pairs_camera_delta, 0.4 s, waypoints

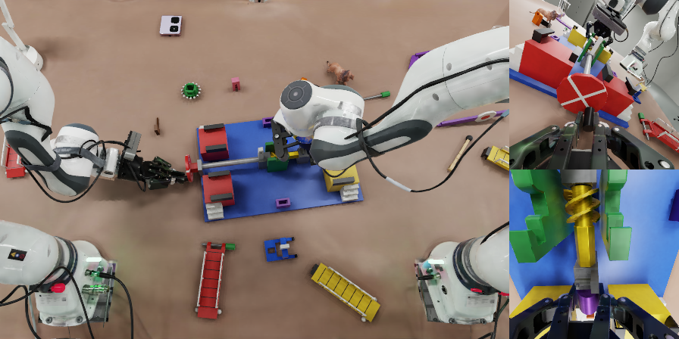R 180 -53 1056, 27 31 91, -13 -93 35, 33. L -223 27 1046, 93 21 29, 12 59 -80, 17. Camera 1027, -1 -35 -94

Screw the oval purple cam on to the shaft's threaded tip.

R: position x=-1 y=+0 z=+0 grip=-33 | L: position x=-1 y=-18 z=+18 rotation rx=+1.3 ry=+0.4 rz=-0.3 grip=-17
